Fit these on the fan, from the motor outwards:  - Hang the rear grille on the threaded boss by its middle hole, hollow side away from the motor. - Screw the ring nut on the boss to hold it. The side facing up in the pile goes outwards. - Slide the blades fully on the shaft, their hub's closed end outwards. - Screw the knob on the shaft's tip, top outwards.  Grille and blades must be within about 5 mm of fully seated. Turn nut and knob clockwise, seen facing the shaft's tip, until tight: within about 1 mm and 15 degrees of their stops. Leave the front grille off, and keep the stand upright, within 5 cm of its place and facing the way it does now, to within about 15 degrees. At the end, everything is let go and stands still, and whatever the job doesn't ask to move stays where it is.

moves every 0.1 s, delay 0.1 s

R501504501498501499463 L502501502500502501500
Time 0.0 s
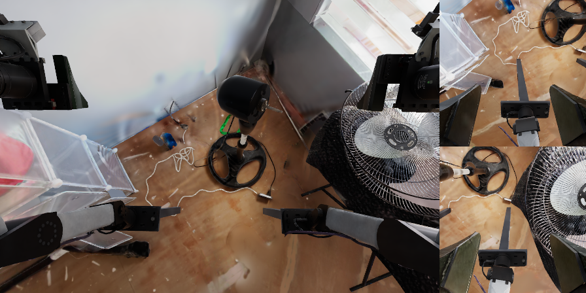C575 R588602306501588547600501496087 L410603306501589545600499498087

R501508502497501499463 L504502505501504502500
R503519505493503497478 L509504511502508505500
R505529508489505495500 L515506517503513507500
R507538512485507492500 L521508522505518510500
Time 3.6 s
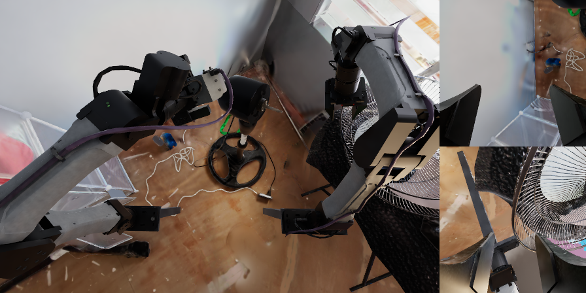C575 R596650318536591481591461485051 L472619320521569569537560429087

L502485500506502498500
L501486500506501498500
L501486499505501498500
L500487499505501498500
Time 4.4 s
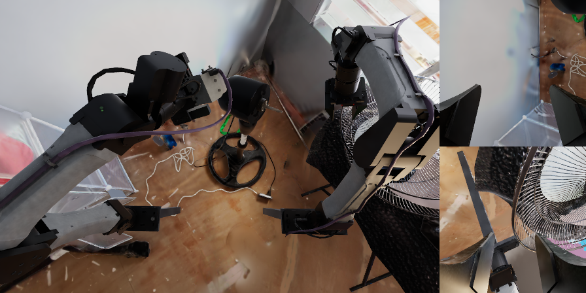C575 R596650318536591481591461485051 L473615320524565573537563432087

hold
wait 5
R502503500 L514503494503505502500
R503506499 L528504488506510503500
R504508499 L535504485508512504500
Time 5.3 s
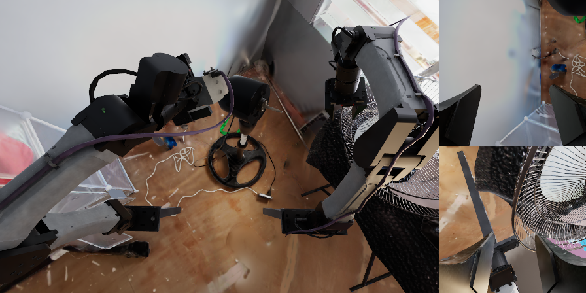C575 R596651317536591480591461485051 L476617318526564572533565431087

R506514499502500500500 L536499484510513504500
R509518500504500499500 L535495485512512503500
R511519500505500499500 L534495484512512502500
R514516503506500499500 L533496481512512502500
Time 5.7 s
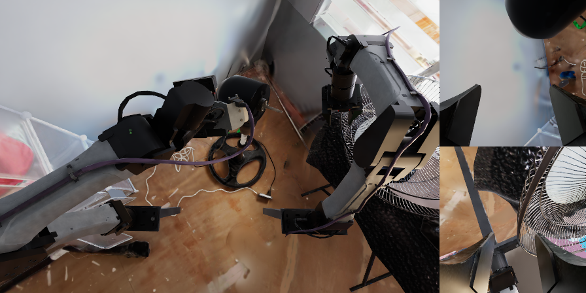C575 R596658314536590476591461486051 L489619311535559573518572433087

R516512506508500499500 L532495479512512501500
R515511506508499498500 L532494477513512501500
R513507505507499498500 L531492475513512500500
R511502506507499498500 L529490473513511499500
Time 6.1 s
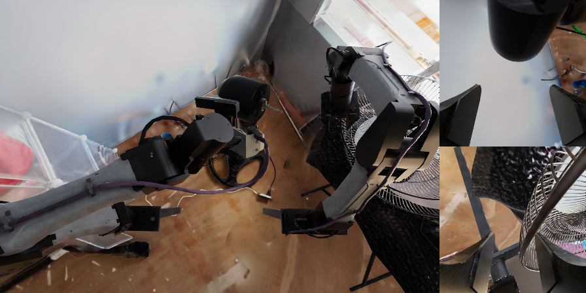C575 R599665313535591477591461485051 L500621302544554572504579439087

R511499507507499498500 L528490472513511499500
R510496506506499498500 L519489482510507498500
R509494505505499498460 L516489480510507497500
R509493505505499498460 L516489476510508497500
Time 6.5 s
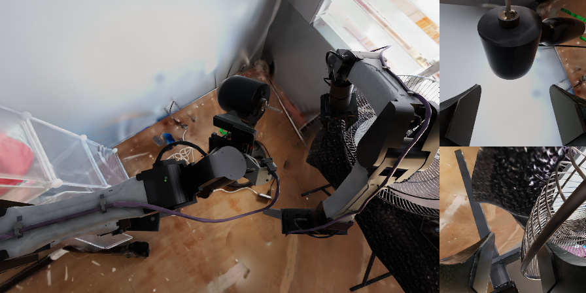C575 R599666314536591478591461485035 L507622293552547571497584446087

R508493504505499498465 L520492467511510498500
R504494505505499500488 L516491475508508498500
R501494506506500501500 L513490477509507497500
R500496507505499501500 L512491474509507497500
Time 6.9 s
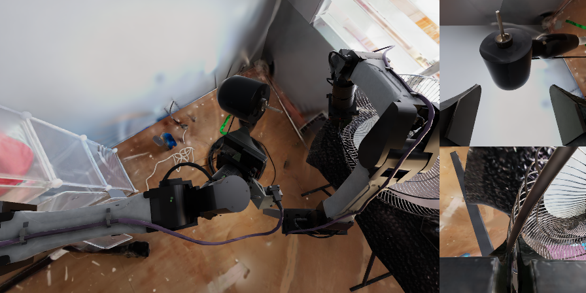C575 R602665313538590479590459484002 L513622283560542568491588454087

R500498507504499501500 L514494464510509497500
R499499506503499501500 L511492472508507497500
R499500505503499501498 L508491474508507496500
R499500505502499501499 L507490472508507496500
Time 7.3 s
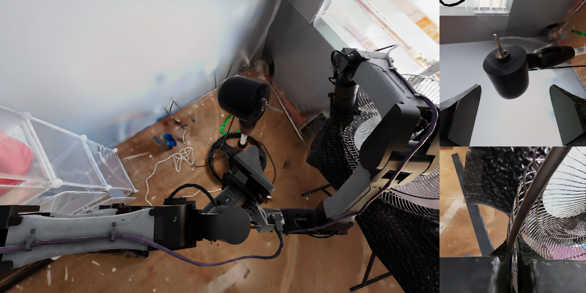C575 R602664313537590480590459483002 L517623272567537564486592463087

R499500505 L508492463509509496500
R499500505 L507491471507507496500
R499500504 L503491473507506495500
R500500504 L501491471507506495500
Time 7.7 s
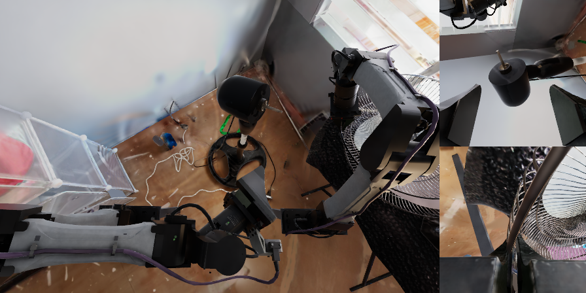C575 R602664313537591480590459484002 L520623261574532559483594471087

R500500504 L501493464508508495500
R500500504 L501492471506507495500
R500500504 L499491479505504495500
R500500504 L497490484504503495500
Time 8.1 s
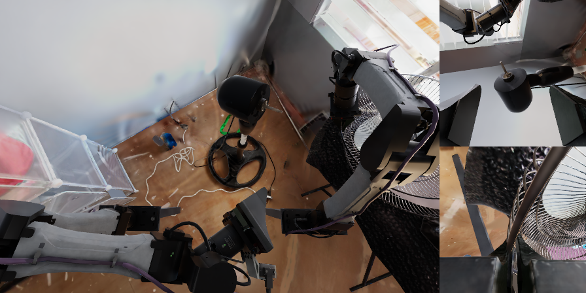C575 R602664313537591480590459484002 L520624250580526554482596480087

R500500504 L497491482504503496500
R500500503 L497492485503503496500
R500500503 L497492488503502496500
R500500503 L497494492502502497500
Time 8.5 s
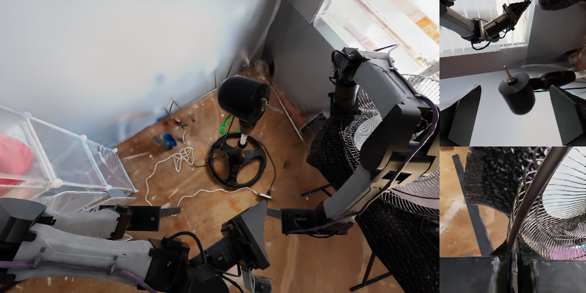C575 R602664313537591480590460484002 L520624244583523551483597484087

R500499503 L498494495501501497500
L498493496501501497500
L498494495501501497500
L497495493501501498500
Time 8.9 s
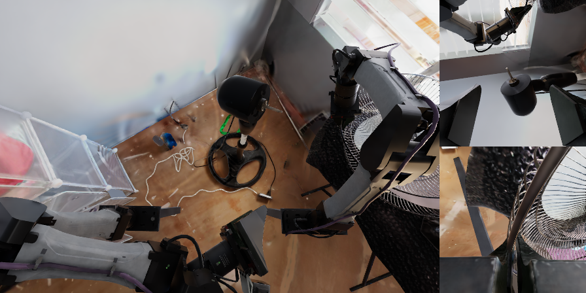C575 R602664314537591482590460483003 L519624242584521550484598486087

R499501498 L497495492501502498500
R499501498 L498495495
R499501498 L498495498
R500501498 L499495500
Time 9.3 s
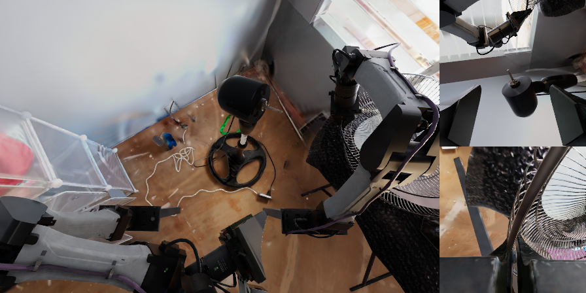C575 R602664314537591482590460483002 L519624240585520548484598488087

R500501498 L499495500
R500501498 L499495501
R499501498 L499496500
R500501498 L499496500
R500501498 L499497500
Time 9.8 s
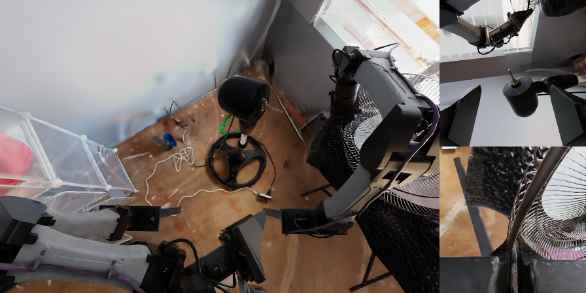C575 R602664314537591482590460483002 L519623240585519549485598487087

R499501498
R500501498
R500501498
R500501498
R500501498
R500501498
R500501498
R500496499
R500491499
R499476500
R498462501501500500498
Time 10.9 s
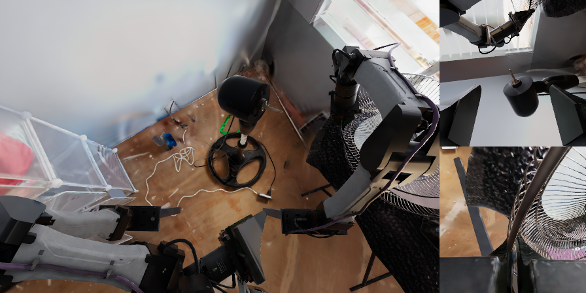C575 R602663315536591483590461483002 L519622240585519548486598487087

R490449503503499500498
R484442497503498499499
R471439496506497499499
R463436495510497498499
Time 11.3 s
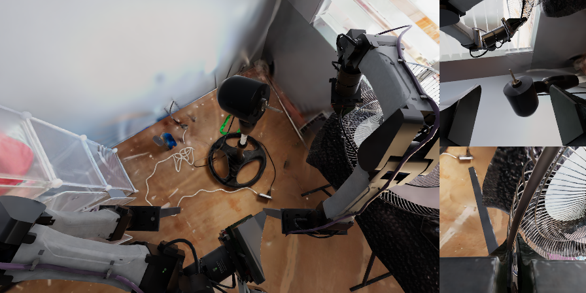C575 R594653323530595494594469484002 L519622240585519548486598487087

R458435494513498497499
R457435492515500497499
R460436490516501498498
R462438489517503499498
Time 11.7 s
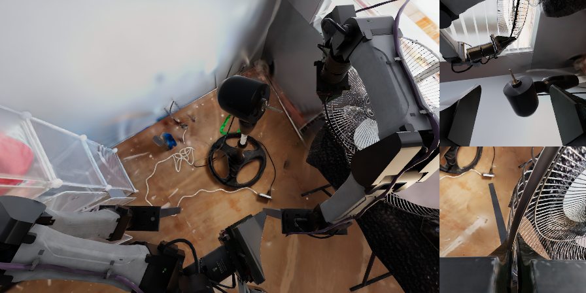C575 R573637329523596516597479489002 L519622240585519548486598487087

R464437486518503501499
R465437485519504502498
R467435482520504505498
R468434481520504507499
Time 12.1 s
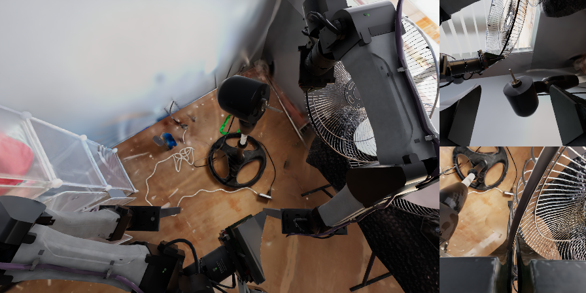C575 R554621329512593536599491491002 L519622240585519548486598487087

R471434478520504509498
R473435477519504511498
R476436474518504513498
R478437473517504515498
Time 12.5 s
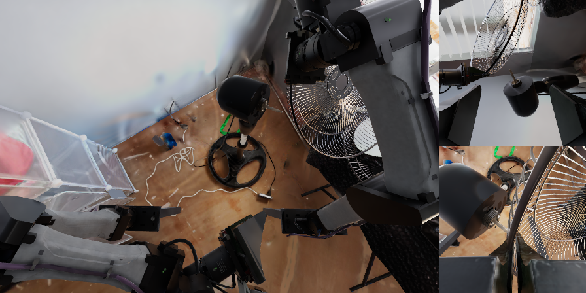C575 R537603324495585552600508495002 L519622240585519548486598487087

R482439472515504518498
R485441472513504520498
R490445473510504522498
R492448474508504524499
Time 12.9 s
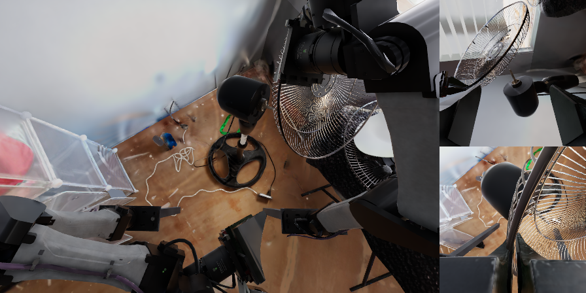C575 R527588316477576560596529500002 L519622240585519548486598487087

R495456477504504525499
R497461479501503526498
R501469486498504526498
R506475492495504526498
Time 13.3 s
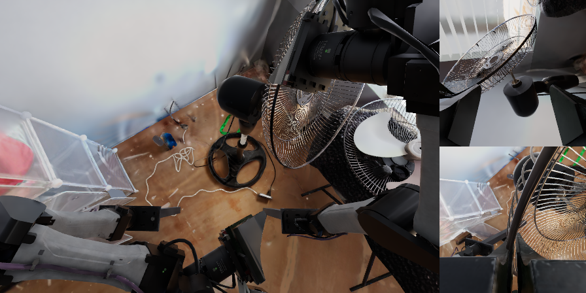C575 R523580309459570558586551500002 L519622240585519548486598487087

R512486500492505525498
R511491505492505524498
R506490506495504520499
R503486505499503517498
